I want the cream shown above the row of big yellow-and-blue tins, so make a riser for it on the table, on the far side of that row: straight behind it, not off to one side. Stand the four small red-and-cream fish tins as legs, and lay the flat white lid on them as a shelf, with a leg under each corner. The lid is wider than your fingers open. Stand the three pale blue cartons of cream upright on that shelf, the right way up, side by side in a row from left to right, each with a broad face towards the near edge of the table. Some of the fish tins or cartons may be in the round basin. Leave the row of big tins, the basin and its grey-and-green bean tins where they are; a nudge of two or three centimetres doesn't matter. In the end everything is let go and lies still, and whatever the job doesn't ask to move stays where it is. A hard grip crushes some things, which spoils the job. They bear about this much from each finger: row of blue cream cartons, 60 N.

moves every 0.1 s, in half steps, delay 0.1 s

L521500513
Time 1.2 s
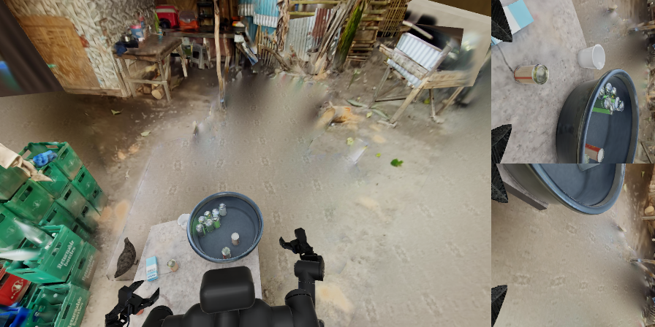C547 R558813391475559577595501531095e552770261 L373810330531557576593499462095e405754215

L540502527
L574500552498504501500e479492500
L596500569493508504500e459494510
L614498573490516505500
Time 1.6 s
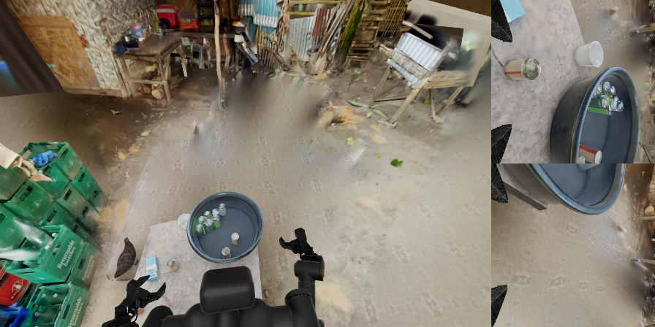C547 R558813391475559577595501531095e552770261 L381811337530559575593500463095e404755217

L614498577492514506500
L615496581492514506494
L617496582492514506494e461534586
L615498583492514506492e465536600
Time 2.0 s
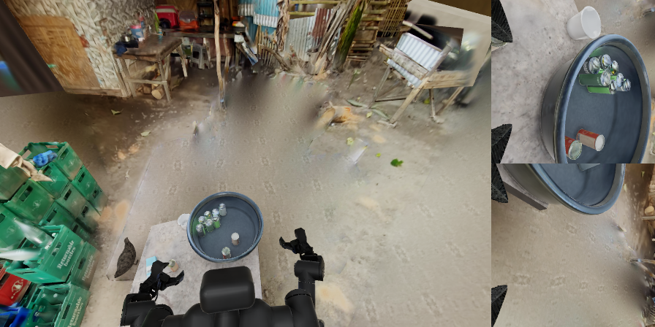C547 R558813391475559577595501531095e552770261 L400813350533566568590500456094e398758224

L616502580492516506495
L616502580491514508495
L616508578491514508500
L619510576492514506495
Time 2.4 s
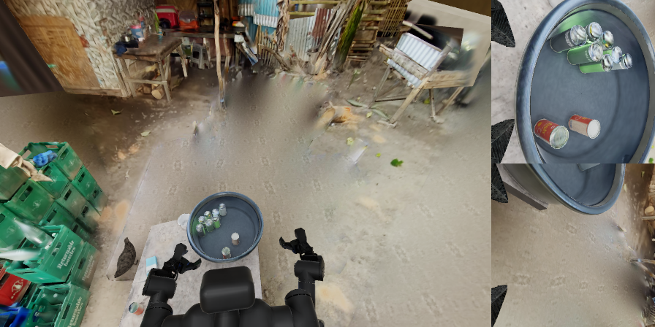C547 R558813391475559577595501531095e552770261 L425815367534574558586501448086e395766249

L616516573492512506500
L618520572492512506495
L615526569489514507500
L613530568489514507495
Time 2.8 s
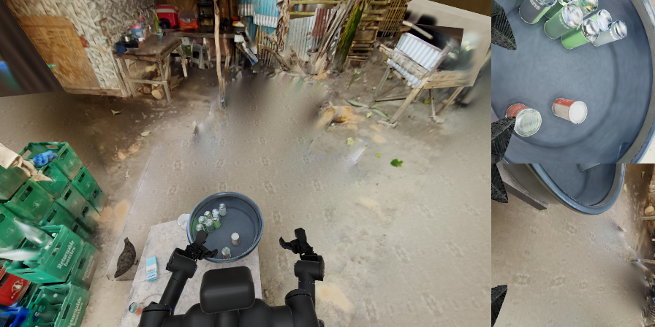C547 R558813391475559577595501531095e552770261 L447820380535580550581501441081e403769274

L610530570491512508500
L606532564491510508500
L603534561492510506500
L576526544493508504500
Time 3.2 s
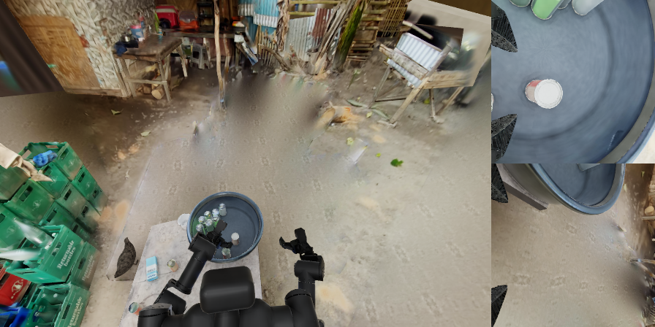C547 R558813391475559577595501531095e552770261 L469828393534585541576500435077e416766295

L552520529494506505500e530468557
L525510514e509480532
L506500508
hold
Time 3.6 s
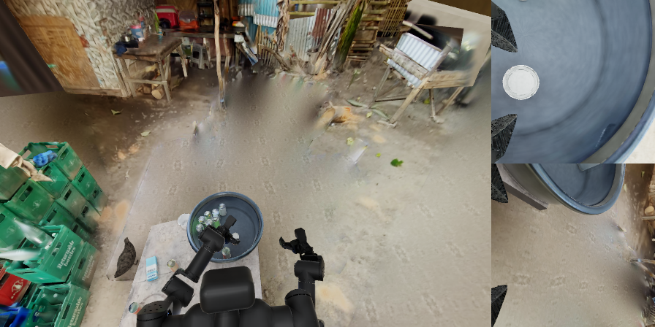C547 R558813391475559577595501531095e552770261 L477832398533587537574500433077e423761305

L504500499
L504498499
L504498499
L504498501
hold
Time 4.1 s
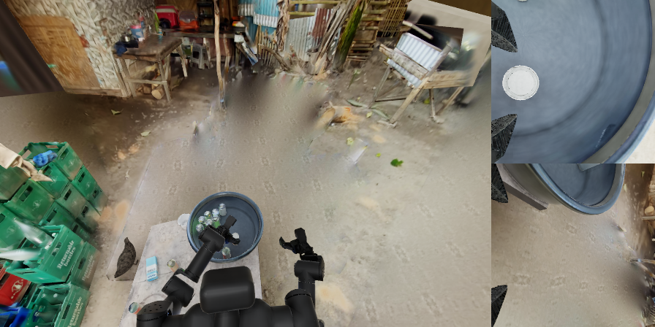C547 R558813391475559577595501531095e552770261 L478832398533587537574500433077e423761305

hold
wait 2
L503522505
L505542510
L506554508
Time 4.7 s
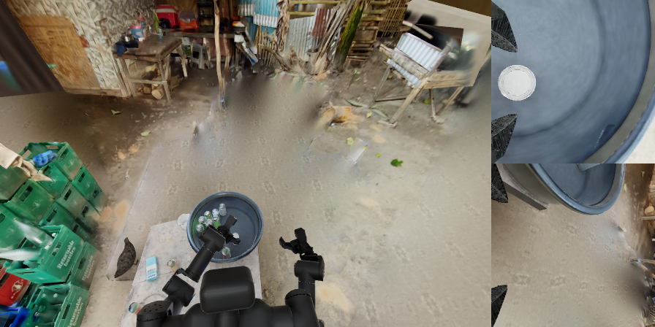C547 R558813391475559577595501531095e552770261 L479834399534586537574500432077e424760305

L507556511
L506542506e500486521
L501528502e490486520
L489512509501500502460
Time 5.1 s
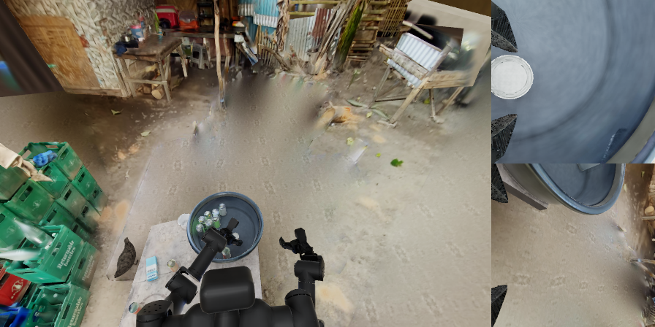C547 R558813391475559577595501531095e552770261 L481844400534587537574499433077e427759307

L493506504499500502460
L496502501500500500460
L498500499500500500460
L498500499500500500460
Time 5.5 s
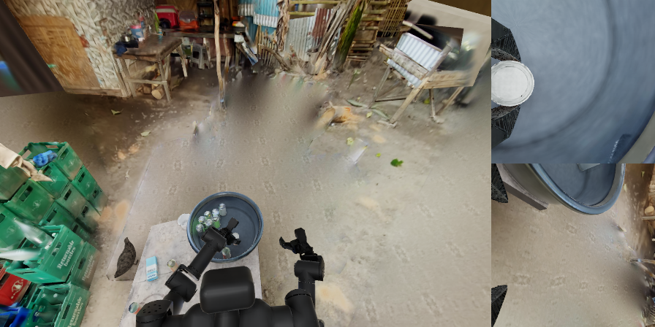C547 R558813391475559577595501531095e552770261 L480845401533587537574500433049e426758309

L498500501500500500460
L498500501500500500460
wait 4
L492472498
L483444495
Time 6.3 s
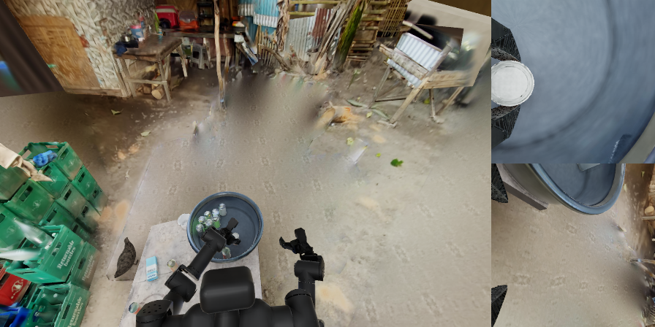C547 R558813391475559577595501531095e552770261 L480844401533587536574500432049e425758309

L471404487
L461382478
L450378466
L446384452e424498481
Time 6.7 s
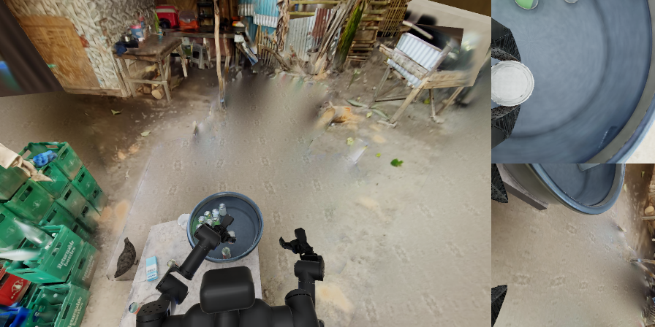C547 R558813391475559577595501531095e552770261 L472825396533587536574500432049e415759306

L440402429e416496472
L432410423
L430428407
L416426391e360448457
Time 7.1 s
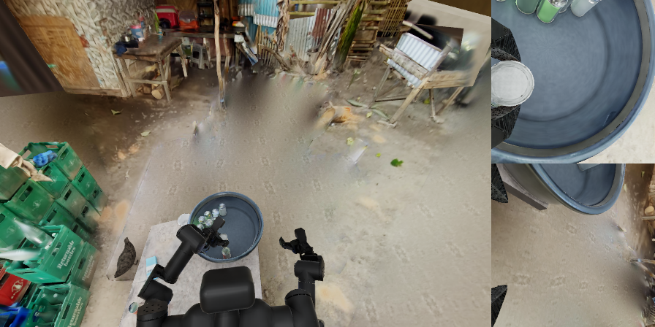C547 R558813391475559577595501531095e552770261 L463809383535587536573499432049e398756301

L402430369e363456422
L398442349e364458391
L396480349e365444362
L408520371
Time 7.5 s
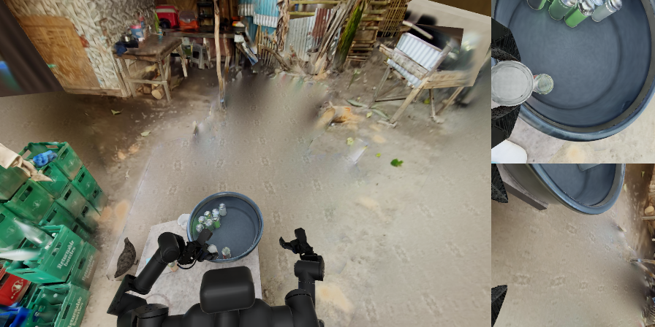C547 R558813391475559577595501531095e552770261 L448798360535586537574499432049e375748288

L423560390
L427586402
L435612413495502503490
L441626421493502502490
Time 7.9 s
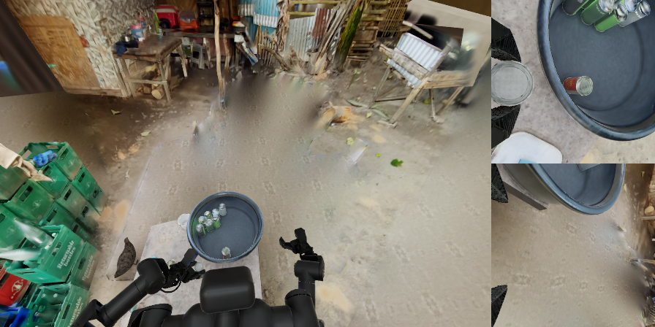C547 R558813391475559577595501531095e552770261 L432809342534585540574502433049e357732263

L447632435493500502490
L450634445493498502490
L466608462
L475584471
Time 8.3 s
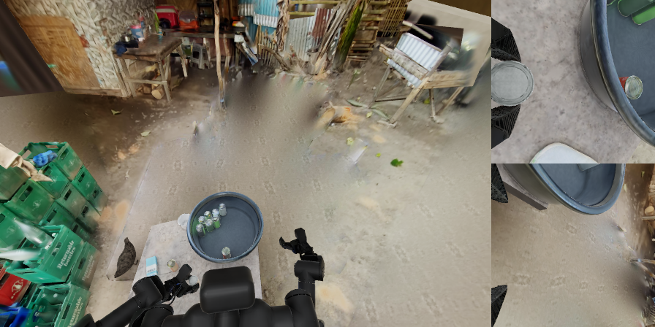C547 R558813391475559577595501531095e552770261 L421834333533587538573501432049e356729255

L487552488
L492534493
L498520501
L498516501
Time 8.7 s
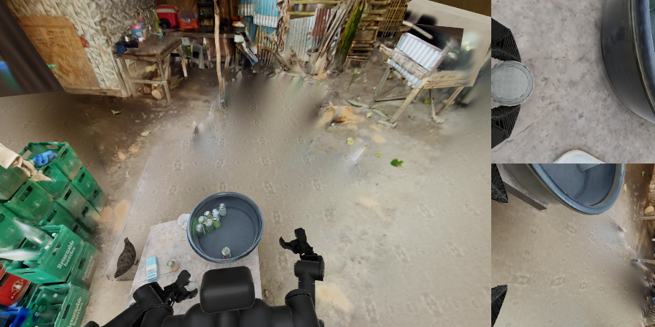C547 R558813391475559577595501531095e552770261 L418844330533587537574501432049e358733253

L500510500501500498522
L502506501501500498522
L502504501500500500520e507510492
L501504498500500500509e507508492
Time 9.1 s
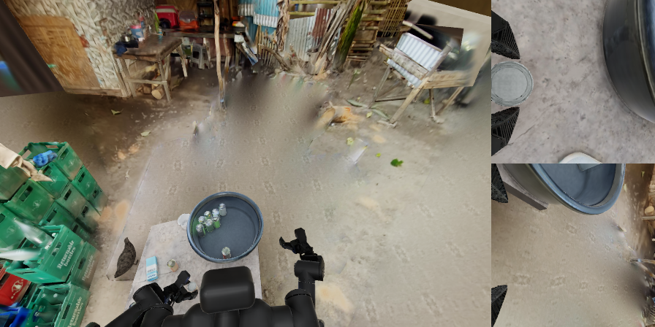C547 R558813391475559577595501531095e552770261 L418846330534587537574500432065e359734253

hold
hold
hold
hold
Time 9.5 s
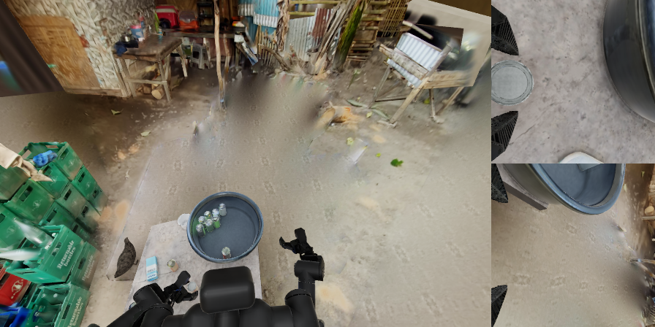C547 R558813391475559577595501531095e552770261 L418846330534587537574500432070e359735252

L512484514
L523466528
L544432547498492501500
L555414552493486504500
L571398570494482505500
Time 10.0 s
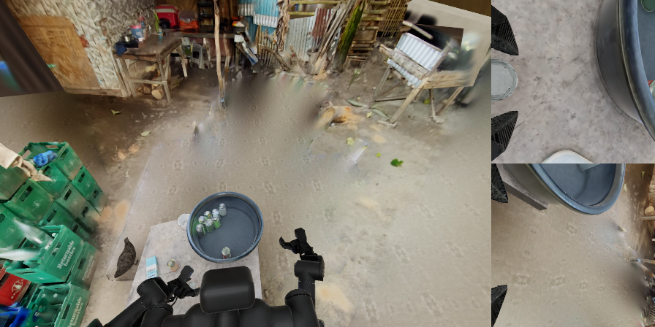C547 R558813391475559577595501531095e552770261 L423839333530589534577498436070e362740256

L568396579494478506500
L574402592493478502500
L575410605493478502500
L574434613493478504500
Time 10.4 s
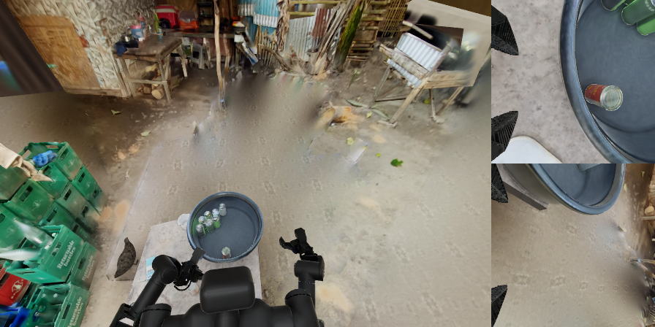C547 R558813391475559577595501531095e552770261 L436822345521593530586497448070e380758271

L576454613486474510500e560478671
L595484619483474509500e573468671
L590518616483474514500e588464650
L576552578486480510500
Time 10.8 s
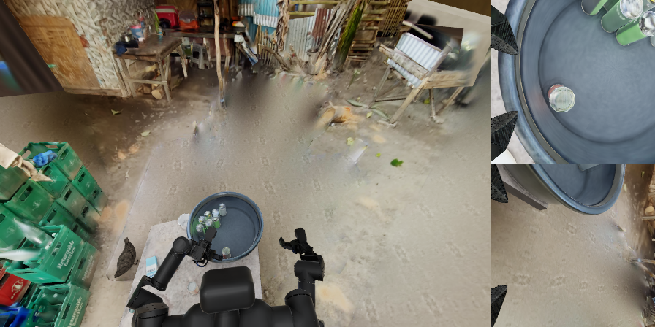C547 R558813391475559577595501531095e552770261 L451818365512596524594497465070e394758296

L561574546487482509500
L544564522490484505500
L531546509493490504500e531486528
L511524505495496503500e507486519
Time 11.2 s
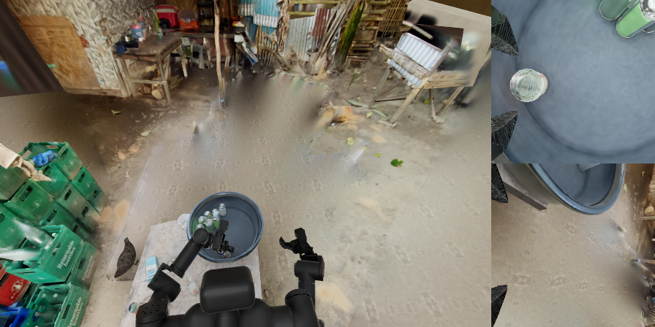C547 R558813391475559577595501531095e552770261 L463830374505598518597499477070e409755309

L499504504
hold
hold
hold
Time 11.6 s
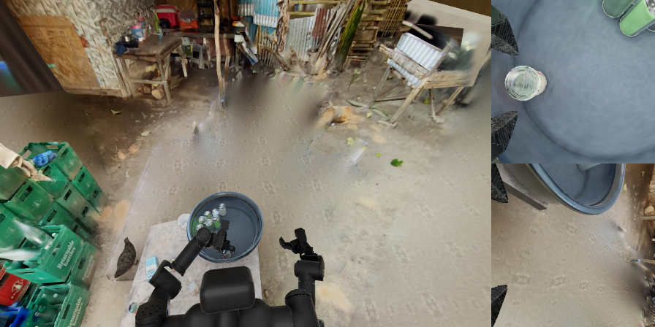C547 R558813391475559577595501531095e552770261 L463832375504599516598500479070e409754311

L501520502
L502540507
L498552506
L498554506
L499542504
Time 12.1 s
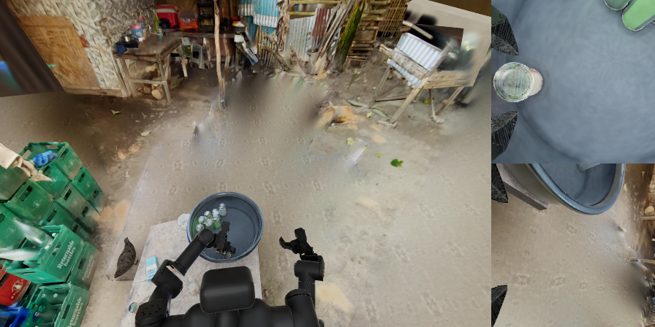C547 R558813391475559577595501531095e552770261 L464840376504599516598499478070e411754312

L499528502
L499512502502500501460
L498502501502500501460
L498500499500498500460
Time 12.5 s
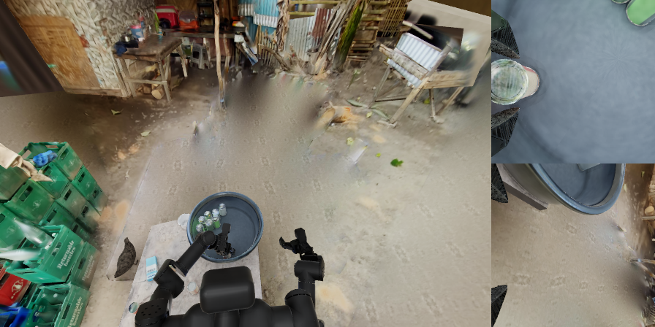C547 R558813391475559577595501531095e552770261 L464845376504599517598500478063e413754312

L496502499500498500460
L496502501500500500460
L496502501500500500460
L496502499
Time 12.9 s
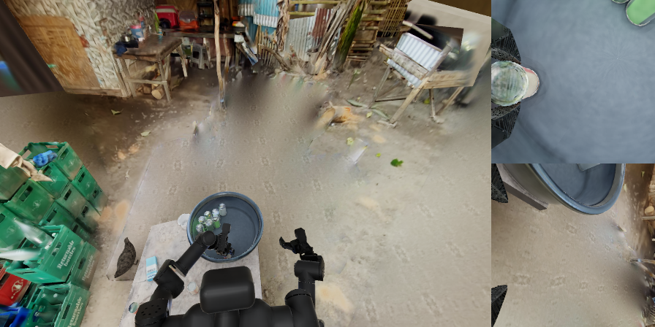C547 R558813391475559577595501531095e552770261 L465845376504598517598499478049e413754312

L496502499
L496502499
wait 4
L499474502
L501448504
L506404514501504498490
L503374518503508497490
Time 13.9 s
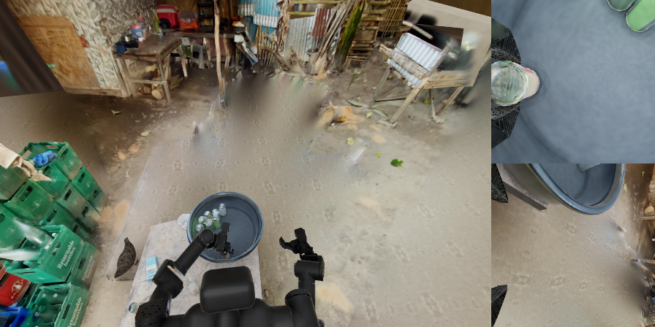C547 R558813391475559577595501531095e552770261 L463839375503599515598501478049e411753312

L492360519505508497490
L483362507505506497490
L469376484503506497490e409444516
L454386465502508499490e369410516
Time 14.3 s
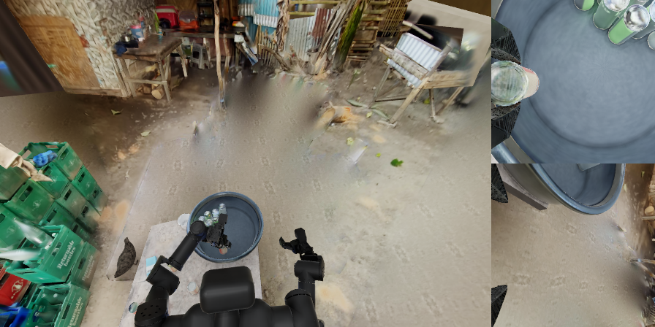C547 R558813391475559577595501531095e552770261 L461816375504599515596500474049e407751314

L430422435506510506490
L436450409505510504490
L450490384500510500490e402474432
L455512380502510501490
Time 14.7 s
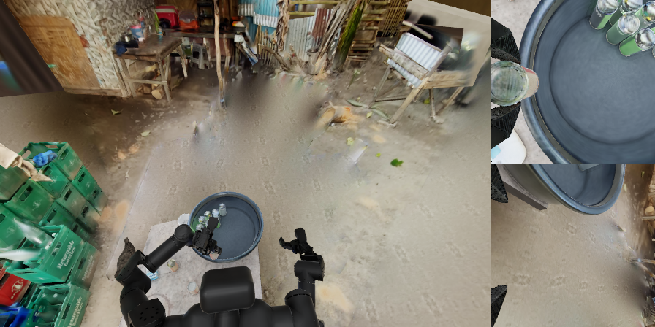C547 R558813391475559577595501531095e552770261 L448799360505599516595500469049e380738308

L461534375500510500490
L469544377499510498490
L467554383498508499490e442472422
L466560385498508499490e448466425
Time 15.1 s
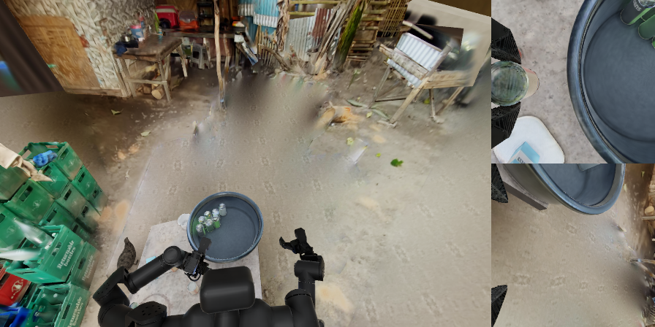C547 R558813391475559577595501531095e552770261 L440807336506598517593500463049e366735292

L459572395498508499490
L460582400498508499490
L451592414498508501490
L450600424494508498490
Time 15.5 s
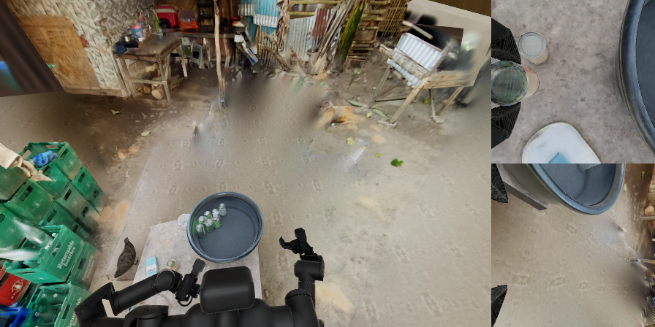C547 R558813391475559577595501531095e552770261 L431822318507598518591501458049e357729278

L446596450496506501490
L448590465
L466564481498502499490
L477542487
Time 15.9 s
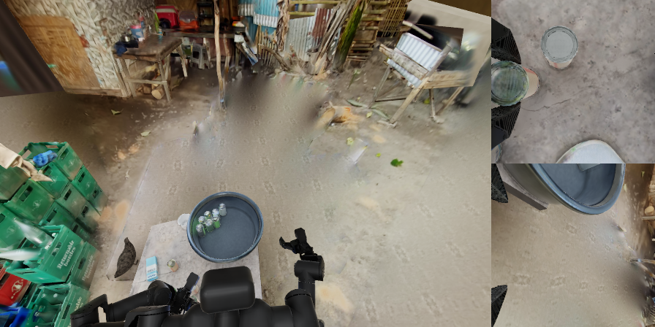C547 R558813391475559577595501531095e552770261 L421841309508598516589500454049e356728271

L490522499
L496516501
L503510503501500498522
L508506502501500498522
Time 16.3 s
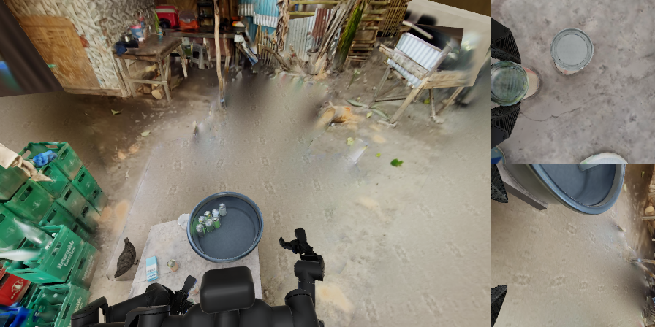C547 R558813391475559577595501531095e552770261 L417846308507599515589501454050e356728270

L510502503501500498520
L508500502501500498509
L508498502
L508498502
